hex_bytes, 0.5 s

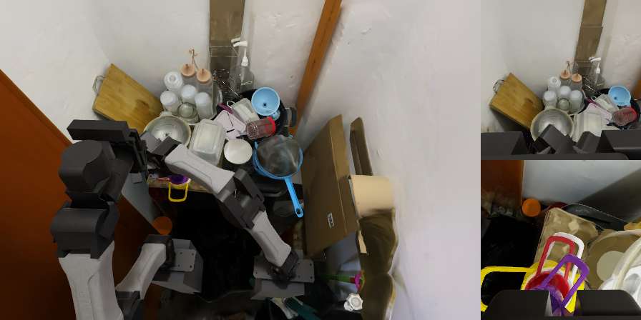R -218 824 439, -29 92 26, -22 -33 92, 1. L -233 512 336, 2 26 97, 100 0 -2, 26. Camera 992, 1 87 50, 100 -2 0

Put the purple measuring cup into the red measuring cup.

7DC80386480A7F0807FFF800800800800800800A86
